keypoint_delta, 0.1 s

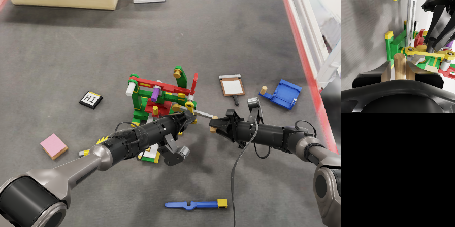R 132 713 435, -83 40 38, -40 -91 8, 24. L 51 672 434, 72 39 57, 54 -83 -11, 15. Camera 795, 0 83 56, 100 0 0

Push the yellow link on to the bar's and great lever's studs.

R500500500498495500502504500 L499502503492513502508489499
